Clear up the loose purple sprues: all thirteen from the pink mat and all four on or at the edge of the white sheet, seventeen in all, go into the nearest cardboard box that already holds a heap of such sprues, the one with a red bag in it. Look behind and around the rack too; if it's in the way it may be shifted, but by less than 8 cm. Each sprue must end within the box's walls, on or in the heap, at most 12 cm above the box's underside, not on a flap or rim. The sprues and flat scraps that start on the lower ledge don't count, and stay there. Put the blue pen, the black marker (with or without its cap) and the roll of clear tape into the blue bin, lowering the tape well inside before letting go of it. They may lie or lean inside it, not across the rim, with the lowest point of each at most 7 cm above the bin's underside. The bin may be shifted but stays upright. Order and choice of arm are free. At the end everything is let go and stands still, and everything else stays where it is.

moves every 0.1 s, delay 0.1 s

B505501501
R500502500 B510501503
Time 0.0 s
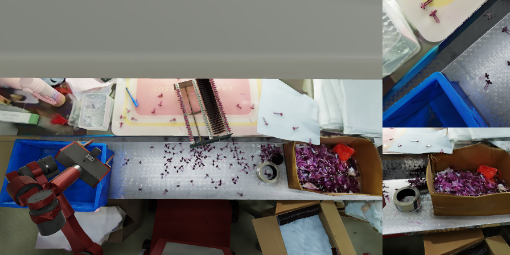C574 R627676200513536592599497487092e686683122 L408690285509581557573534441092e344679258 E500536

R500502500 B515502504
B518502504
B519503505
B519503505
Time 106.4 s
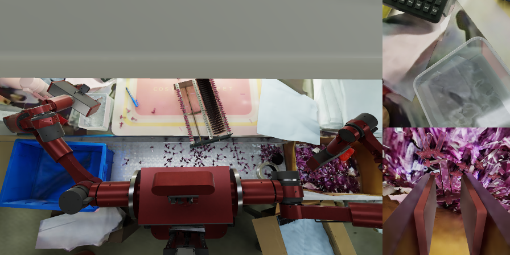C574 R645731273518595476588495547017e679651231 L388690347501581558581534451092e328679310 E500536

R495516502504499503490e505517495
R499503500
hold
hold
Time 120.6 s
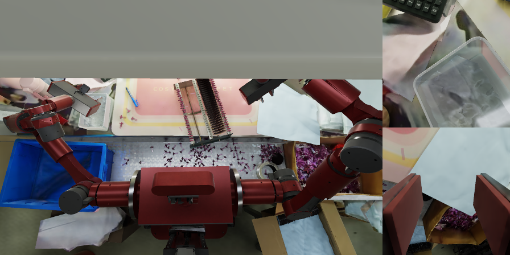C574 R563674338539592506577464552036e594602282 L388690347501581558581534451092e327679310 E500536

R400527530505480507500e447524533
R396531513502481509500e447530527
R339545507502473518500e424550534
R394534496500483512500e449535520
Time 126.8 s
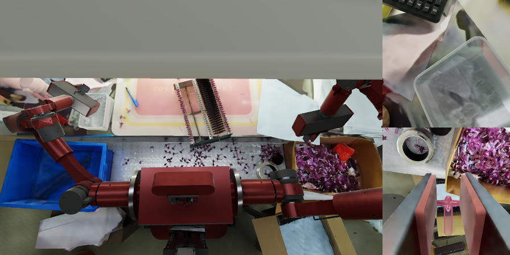C574 R610679292513593466598495521016e637605249 L388690347501581558581534451092e327679310 E500536

hold
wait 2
R508507499501502499490e505503496
R530525493504506498490e520511482
R553548484506510497490e537523466
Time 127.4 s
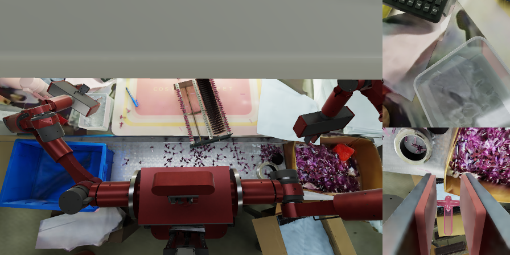C574 R614682291513593467598493518016e640607246 L388690347501581558581534452092e327679310 E500536

R563569474508512497490e548536456
R558585467508509499490e552547452
R541592465507505502490e550555457
R521587467506501504490e542555465
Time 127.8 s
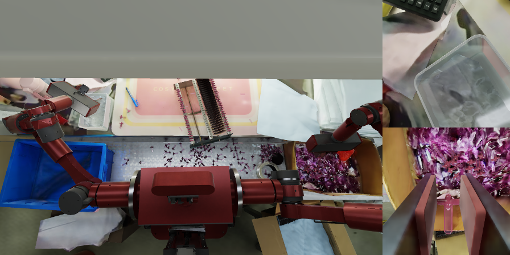C574 R639714280512596475599489503016e658622230 L387690346501581558581534452092e327679310 E500536

R505571475505498505490e532547475
R498543485503498504490e519531487
R498515495e507512496
R500503499
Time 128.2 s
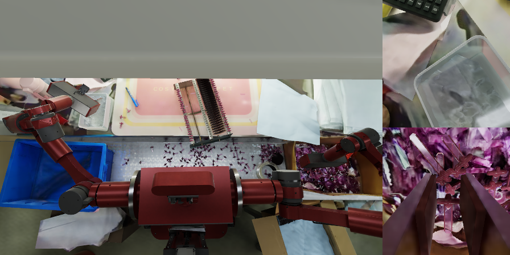C574 R642739270506598481600494504016e671638220 L388690347501581558581534452092e327679310 E500536

hold
hold
hold
R500499500500500500520
R500499500500500500520
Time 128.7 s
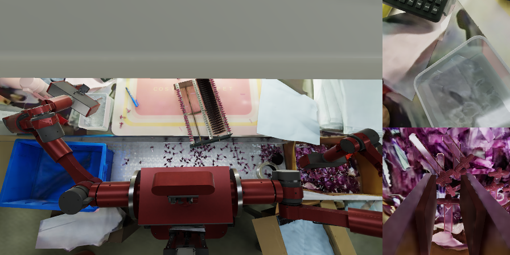C574 R642739270506598481600494503027e671639220 L388690347501581558581534452092e327679310 E500536

R500499500500500500508
hold
hold
hold
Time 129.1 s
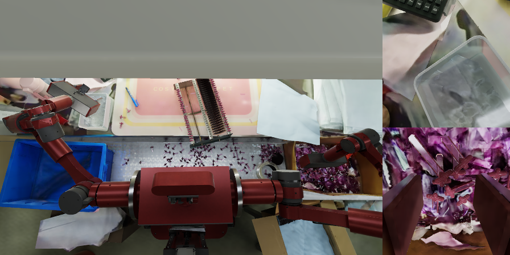C574 R642739270506598481600494503036e670637220 L388690347501581558581534452092e327679310 E500536

R501491504500502498500e496493503
R504466513499506495500e484475510
R501437523498509492500e469455518
R487415532497510490500e455443529
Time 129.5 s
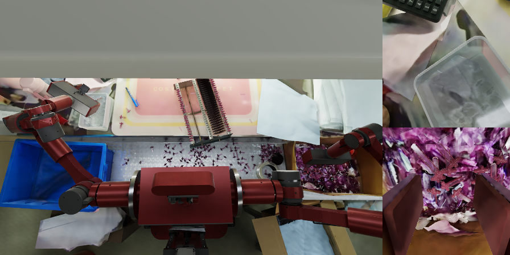C574 R643728275510598480599489497036e665631223 L388690347501581558581534452092e327679310 E500536

R467406537497508490500e444440539
R446410536496504492500e438445545
R435425530495500495500e439456545
R439446521495498497500e448470538
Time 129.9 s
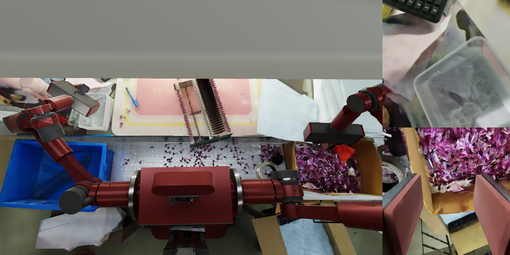C574 R622686290520594473597476489036e641608239 L388690347501581558581534451092e327679310 E500536

R460470511496498498500e468484524
R484489504e487494510
R497499501
hold
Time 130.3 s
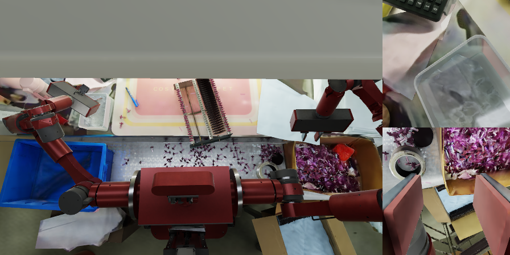C574 R611679294523593470596474492036e629601248 L387690346501581558581534452092e327679310 E500536

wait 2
R497499507502499499500e496499503
R487495529506495496500e484494514
R471491557512489493500e466490531
R450490581516483492500e450490545
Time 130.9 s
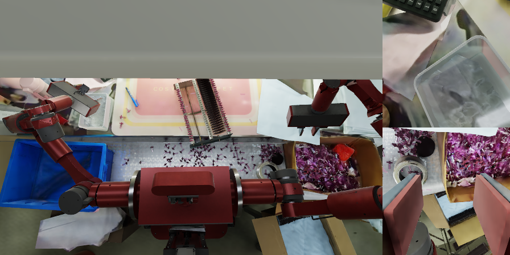C574 R607677302527594478596471495036e624600253 L388690347501581558581534452092e327679310 E500536

R424494597518477492500e436494559
R392502603519472494500e424504567
R359515597517468499500e414517570
R412514551508480501500e448513540
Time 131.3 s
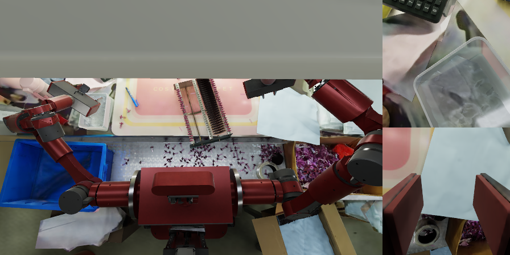C574 R558677349534591523589461524036e593601278 L388690347501581558581534451092e327679310 E500536

R398522537507480504500e447522537
R332536542509469510500e419541552
R388528519504479507500e446529531
R390532500502482510500e450534523
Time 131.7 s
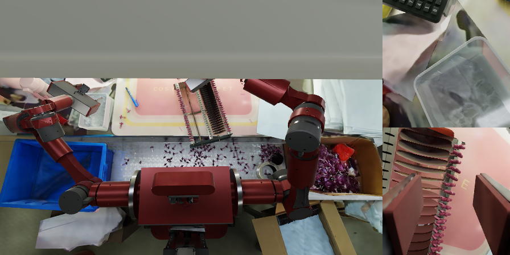C574 R509688360515591538580466550036e565614296 L387690346501581558581534452092e327679310 E500536

R338542488502475517500e428554528
R396533483499484510500e452538516
R410528475497487511500e459536508
R381531460496484518500e448549506
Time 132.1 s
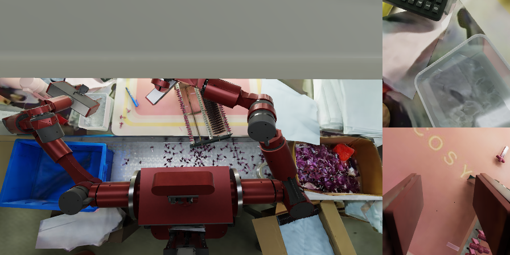C574 R458700355486590540570481569036e543630302 L387690347501581558581534452092e327679310 E500536

R389533450494486517500e450549500
R423523459494491512500e463537496
R457513474496495507500e479522496
R485506489499498502500e492508498
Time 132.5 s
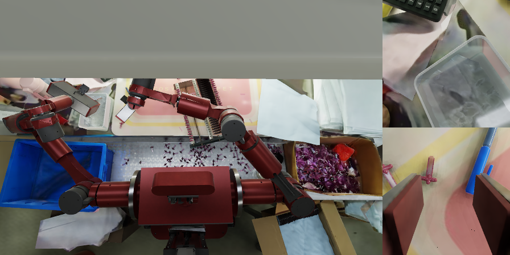C574 R425710337465589529561498579036e529644302 L387690347501581558581534452092e327679310 E500536

R498501498
hold
hold
hold
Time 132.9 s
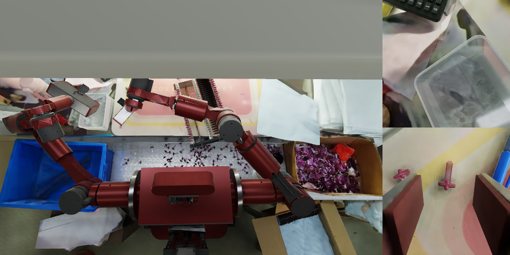C574 R423711336463588529560499580036e527646302 L387690347501581558581534452092e327679310 E500536

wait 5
R498505502
R497510503
R496512503
R496511504
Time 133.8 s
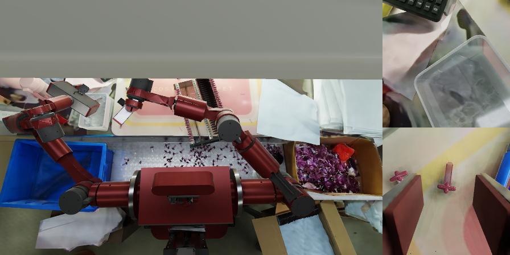C574 R422714337463588529560499580036e526648302 L387690347501581558581534452092e327679310 E500536

R497507502
R497506501
R497508502
R498507502
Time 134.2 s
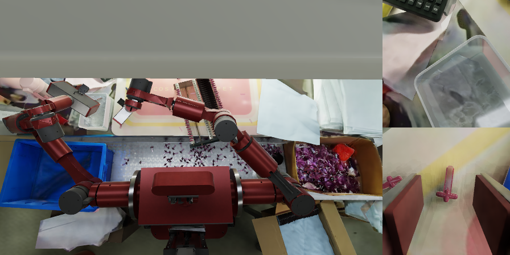C574 R421716338463588529560499580036e524650302 L387690347501581558581534452092e327679310 E500536

R498505502
R498505501
R499503500499500500464
R500501500499500500464
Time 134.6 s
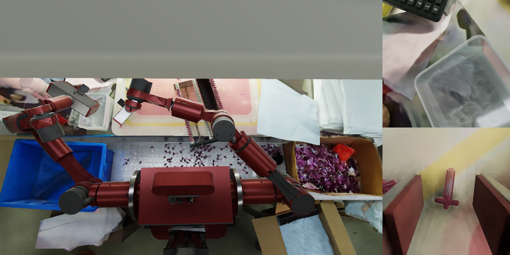C574 R420718339463588528560500580017e523652302 L387690347501581558581534452092e327679310 E500536

R500500500500500500484
R500500500500500500484
R500501500500500500484
R502495498
R505489497
R505490498
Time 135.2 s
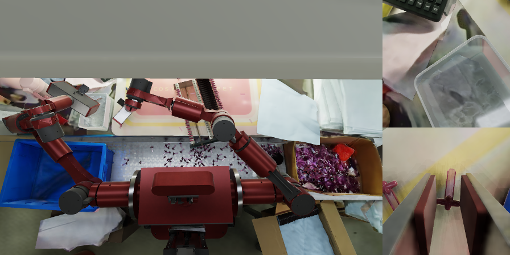C574 R420717338463588528560500580017e524652302 L387690347501581558581534452092e327679310 E500536

R504490497
R505489496
R504490497
R502495499
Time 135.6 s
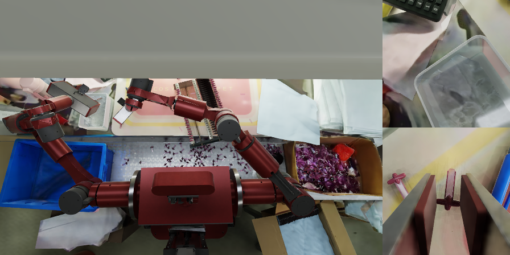C574 R422712337463588528560500580017e526648302 L387690347501581558581534452092e327679310 E500536

hold
hold
hold
R508498505501501499490e504496501
R531492519503503494490e515484503
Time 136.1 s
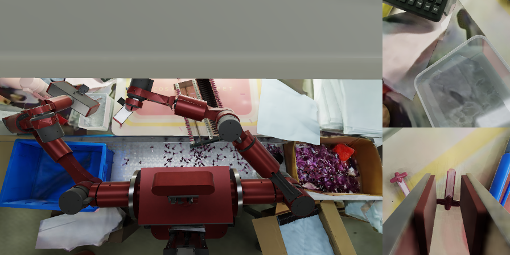C574 R423711337463588529560499580017e529644302 L387690347501581558581534452092e327679310 E500536

R563482535506506489490e528470503
R596470546508510484490e544455501
R629460549507514480490e557445493
R657448542506520479490e569438482
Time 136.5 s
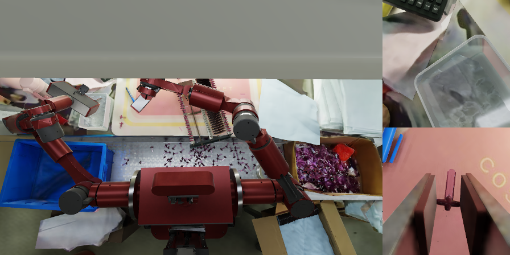C574 R463700356489590541568476569017e544630302 L387690347501581558581534452092e327679310 E500536

R595467520503513488490e542464486
R606465506500516489490e547465478
R670450490497526484490e575449457
R613463491499518491490e552467469
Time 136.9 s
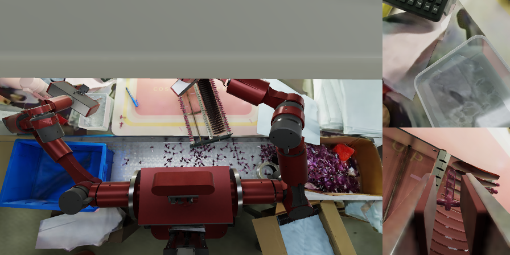C574 R523681361524588540578458547017e569611292 L387690346501581558581534452092e327679310 E500536

R607470470496519494490e552474462
R655468436489528493490e576470440
R597479455493518497490e551483459
R581489444492517500490e548491458
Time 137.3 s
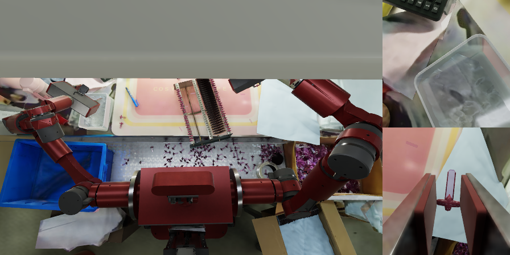C574 R570670345540589523585455526017e597599272 L388690347501581558581534451092e327679310 E500536

R605495411485524503490e566494439
R594502401483523507490e568502436
R566508414486518508490e555509447
R541509436489512507490e541511460
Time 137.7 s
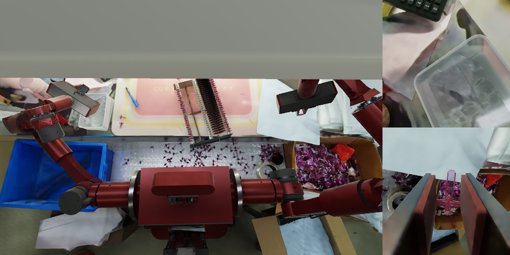C574 R608671308536593489593464508017e618598253 L387690347501581558581534452092e327679310 E500536

R521507463493506505490e523508478
R507503486498502502490e508503491
R501500498
hold
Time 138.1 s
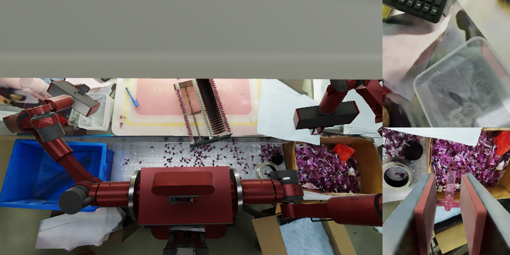C574 R614673299532593482595469504017e628601243 L388690347501581558581534451092e327679310 E500536

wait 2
R510504497501501500490e506503495
R538516490503503499490e524511480
R568535480504505498490e544524464
R583556470505505499490e558539453
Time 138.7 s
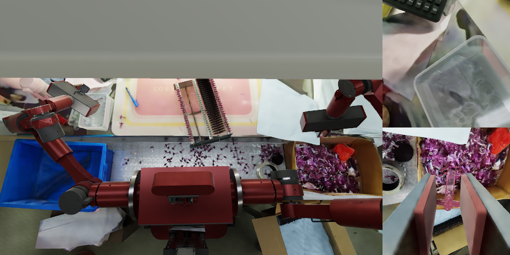C574 R630680295533593483594466499017e638607236 L387690346501581558581534452092e327679310 E500536

R583576462504502501490e565554448
R567593461503497504490e565567451
R544600466502492505490e559574461
R520593475501489505490e548571474
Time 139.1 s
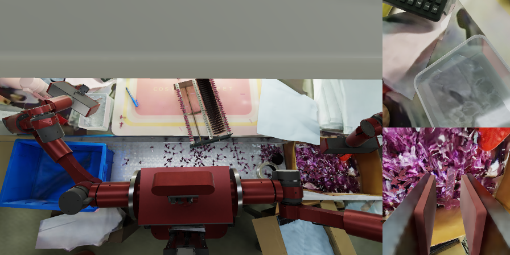C574 R658712281531594488595469499017e660627220 L387690347501581558581534452092e327679310 E500536

R503574487502488505490e534558485
R497544494501492504490e519536492
R497516498500497502490e507514498
R499503500
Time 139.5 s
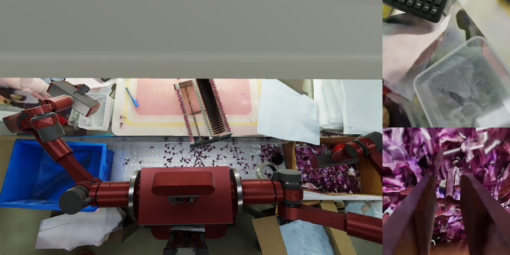C574 R660739275526596492596475512017e674648213 L388690347501581558581534451092e327679310 E500536

hold
hold
hold
R500499500500500500520
R500498500500500500520
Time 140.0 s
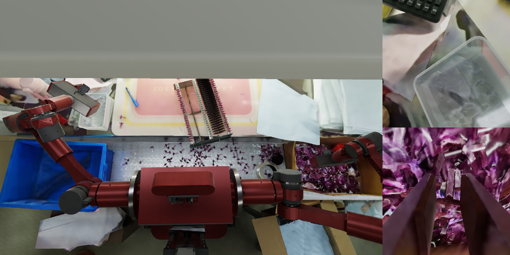C574 R660739275526596492596475512022e674648213 L388690347501581558581534451092e327679310 E500536

R500499500500500500508
hold
hold
hold
